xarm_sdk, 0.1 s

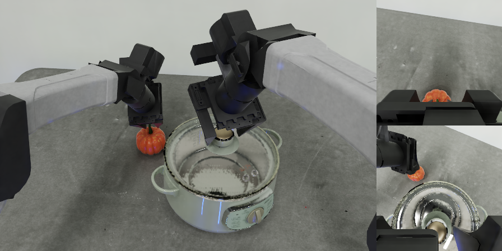R 400 -96 183, 47 23 -85, 44 -90 0, 67. L 539 84 73, 64 -2 -77, 8 -99 9, 30. Camera -33 -61 601, 74 6 -67, 8 -100 0
right.set_servo_cartesian([399.8, -95.7, 182.7, 179.9, -31.3, 26.3])
right.set_gripper_position(775)
left.set_servo_cartesian([538.6, 83.6, 72.9, 173.2, -39.2, 8.8])
left.set_gripper_position(346)

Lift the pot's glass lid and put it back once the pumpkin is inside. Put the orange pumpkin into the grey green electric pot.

right.set_servo_cartesian([399.8, -95.5, 182.5, 180.0, -31.3, 26.3])
right.set_gripper_position(778)
left.set_servo_cartesian([538.4, 85.3, 71.9, 173.3, -39.1, 9.2])
left.set_gripper_position(340)
